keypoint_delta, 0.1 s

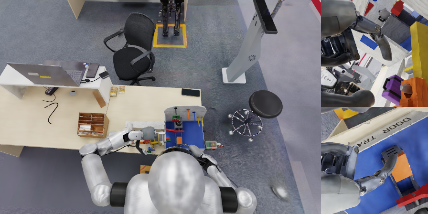R 130 1161 283, -69 70 -15, -12 9 99, 64, tips 51 105 117, 44 185 113, 15 109 55, -1 115 59, -24 114 57. L -84 1182 410, 6 83 55, -100 5 3, 46, tips 44 -115 99, 45 -159 130, 17 -105 64, 1 -110 63, -23 -110 63. Camera 1316, -1 88 47, 100 1 0

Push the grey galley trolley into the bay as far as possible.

R489534514535496459521526461t500500500i500500500r500500500 L500500500495500500504499500t500500499i500500500
